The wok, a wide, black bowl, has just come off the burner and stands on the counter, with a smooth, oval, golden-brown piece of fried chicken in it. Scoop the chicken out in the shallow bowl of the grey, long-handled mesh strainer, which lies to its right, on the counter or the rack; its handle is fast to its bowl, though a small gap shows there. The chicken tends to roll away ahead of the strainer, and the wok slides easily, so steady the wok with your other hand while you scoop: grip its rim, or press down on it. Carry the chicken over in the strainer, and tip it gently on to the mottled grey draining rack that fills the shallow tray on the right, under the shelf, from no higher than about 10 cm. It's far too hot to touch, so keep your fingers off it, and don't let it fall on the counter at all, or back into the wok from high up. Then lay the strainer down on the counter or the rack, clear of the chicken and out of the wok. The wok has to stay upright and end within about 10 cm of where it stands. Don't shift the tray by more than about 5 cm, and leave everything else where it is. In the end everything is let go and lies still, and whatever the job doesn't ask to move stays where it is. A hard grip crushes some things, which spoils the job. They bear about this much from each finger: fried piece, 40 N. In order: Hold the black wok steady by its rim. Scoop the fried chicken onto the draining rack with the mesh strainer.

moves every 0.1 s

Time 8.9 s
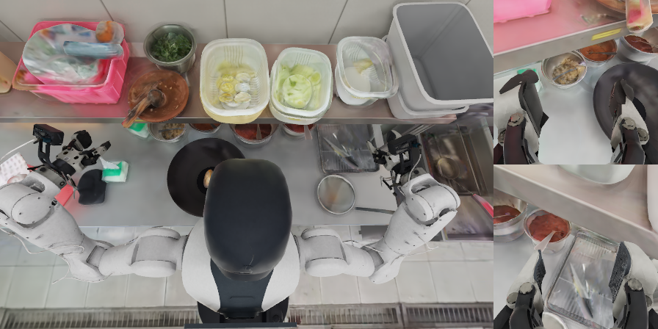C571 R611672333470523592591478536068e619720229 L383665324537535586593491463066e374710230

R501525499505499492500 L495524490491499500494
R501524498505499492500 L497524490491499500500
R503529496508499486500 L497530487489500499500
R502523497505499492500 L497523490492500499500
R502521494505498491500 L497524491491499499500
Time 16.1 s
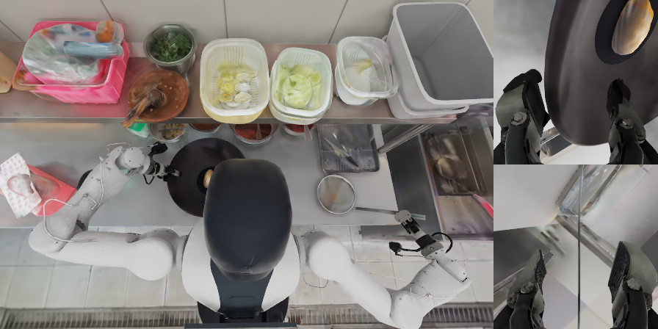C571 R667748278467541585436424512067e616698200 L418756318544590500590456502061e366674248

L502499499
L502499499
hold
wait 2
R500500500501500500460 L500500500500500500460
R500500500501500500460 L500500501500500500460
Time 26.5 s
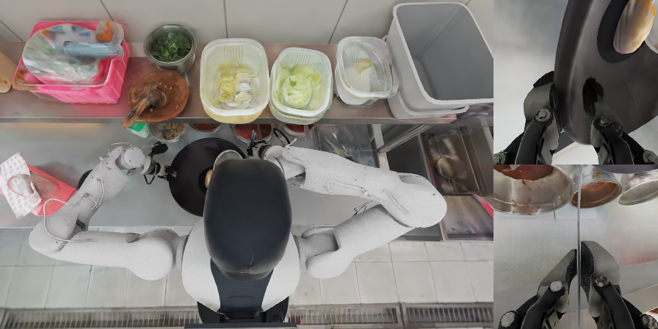C571 R505700336459573555413486454003e602635273 L419756318545589500589455502013e366674248

R499529497496500509498
R502529496495500510498
R504526496496500509498e513516501
R505523497496500508498e513515499
R506522497496500508498
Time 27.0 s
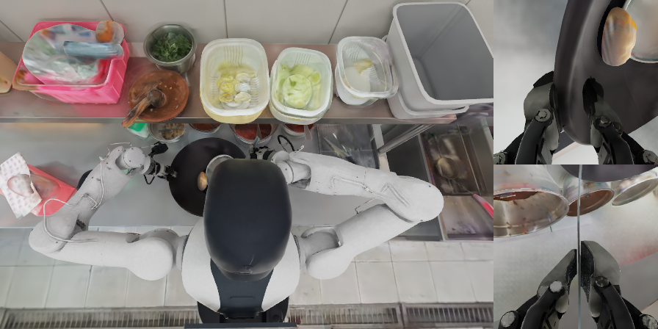C571 R506712335447568551416469455003e609644275 L419756318545589500589455502013e366674248

R504520497496500508498
R503519496496500507498
R505517498497500508498
R508517499497500509498
R507515499496500509498
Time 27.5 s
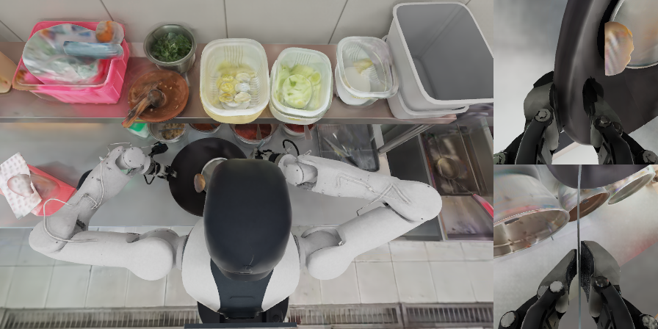C571 R508720335437562547422455456003e616654274 L419756318545589500589455502013e366674248

R505513499496500509498
R505512500496500510498
R506513501496501511498
R507518502495501513498
R507523501495500514498
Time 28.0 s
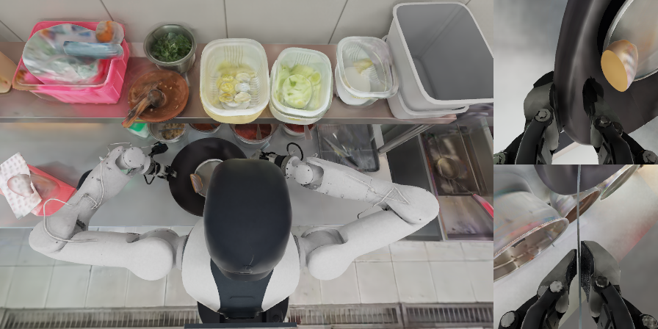C571 R511726335425550543434437459003e621664271 L419756318545589500589455502013e366674248

R508522502495501512498
R507518501495501511498
R509510502496500511498
R512505502495500511498
R508502502497501507498
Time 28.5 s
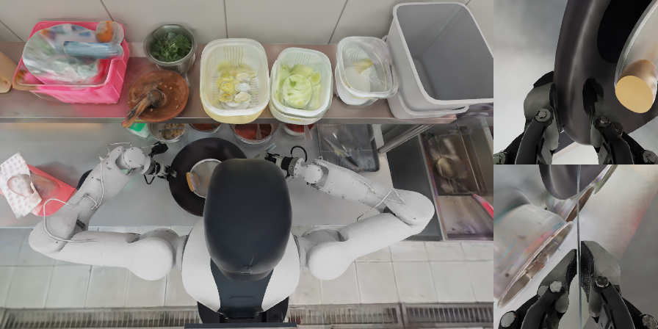C571 R515732337417538540447423464003e624672268 L419756318545589500589455502013e366674248

R506500502498501504498
R506497500499500503498
R506497501499500503498
R505496501499500503498
R505496501499500503498
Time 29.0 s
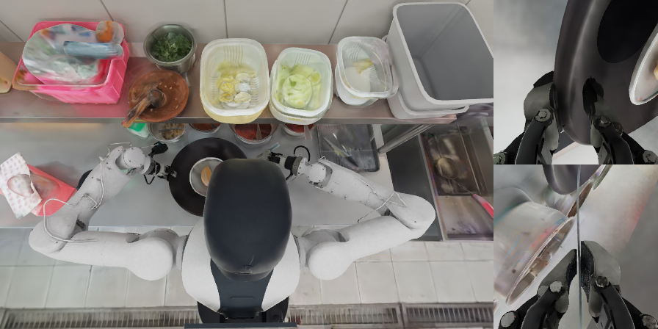C571 R518731337415535540451420466003e625673266 L419756318545589500589455502013e366674248

R504496501500500503498
R504496501500500503498
R503497501
R502498501
hold
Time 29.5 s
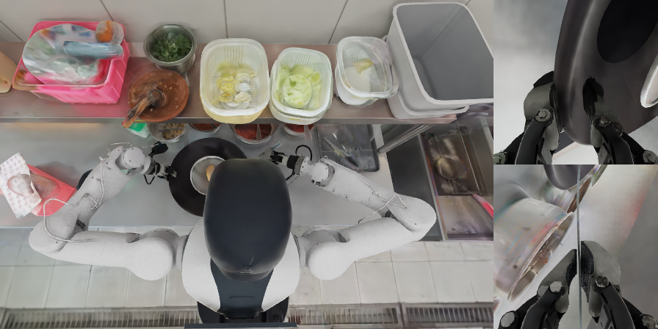C571 R520730338414533540453418466003e626674264 L419756318545589500589455502013e366674248

R499498499
R499498499
R499498499
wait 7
Re496487506
Re491474512
R501502500e488468515
R501502500e485467515
